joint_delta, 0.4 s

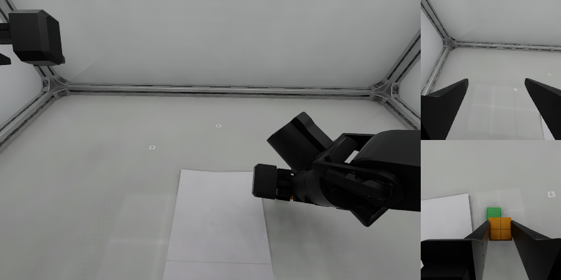R joints 39 80 37 -27 22 45, 251 -172 72, 48 -9 -87, -17 -99 1, 26. L joints 1 71 74 -44 -1 -1, 356 307 309, 76 4 -65, 5 -100 0, 86. Camera 42 11 439, 70 -1 -72, -1 -100 1

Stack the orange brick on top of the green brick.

R511516503505507518487
